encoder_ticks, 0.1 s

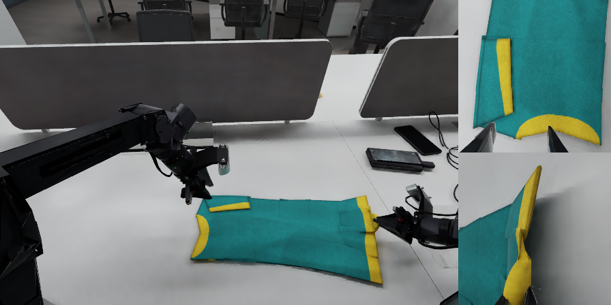R joints -48 95 48 -38 -52 -23, 275 -417 53, 60 48 -64, -17 -71 -69, 12. L joints -30 111 98 -61 25 58, 339 25 140, -3 -49 -87, -100 3 2, 40. Camera -35 -5 621, 72 -4 -69, -6 -100 0
1500,3125,2594,1611,1458,1790,12,1707,3308,3164,1357,2333,2713,40

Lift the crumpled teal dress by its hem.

1501,3124,2593,1612,1466,1791,0,1707,3308,3164,1357,2333,2713,39
